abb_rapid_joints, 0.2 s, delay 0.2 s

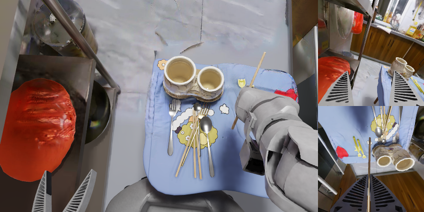R joints 73 -50 -132 -130 -25 -7 60, 556 -147 263, 53 -3 -85, 16 98 7, 4. L joints 126 -17 -9 -163 -16 23 -14, 333 257 230, 92 -1 -38, 11 -95 30, 119. Camera 374 3 857, 22 9 -97, 9 -99 -7
T_ROB_R: MoveAbsJ [73.4,-49.6,-132.5,-129.5,-24.7,-6.9,60.1], vmax, fine, tool0;
T_ROB_R: g_MoveTo 3.9;
T_ROB_L: MoveAbsJ [126.3,-16.8,-9.3,-163.5,-16.5,23.2,-13.9], vmax, fine, tool0;
T_ROB_L: g_MoveTo 119.1;

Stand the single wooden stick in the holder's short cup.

T_ROB_R: MoveAbsJ [76.5,-56.5,-138.0,-133.9,-44.3,-3.5,49.2], vmax, fine, tool0;
T_ROB_R: g_MoveTo 0.0;
